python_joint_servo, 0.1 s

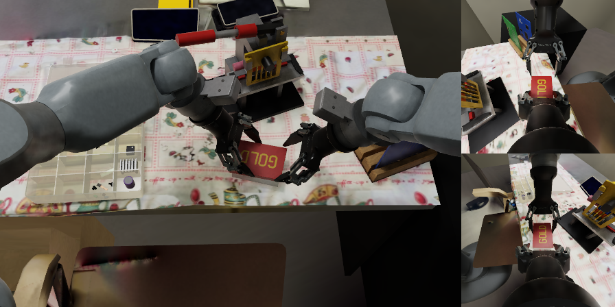R joints 54 54 -119 91 83 -8 -27, 521 -119 57, 17 48 -86, 95 -32 0, 83. L joints 147 77 -86 -57 -60 1 54, 542 -70 38, -16 -52 -84, -95 31 -1, 75. Camera 111 13 876, 47 -3 -88, -7 -100 0
right.servo_j([0.945, 0.940, -2.075, 1.582, 1.450, -0.147, -0.464])
right.gripper.move(0.083)
left.servo_j([2.558, 1.351, -1.493, -1.003, -1.045, 0.015, 0.947])
left.gripper.move(0.075)

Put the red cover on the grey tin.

left.servo_j([2.564, 1.359, -1.508, -0.994, -1.033, 0.032, 0.953])
left.gripper.move(0.034)
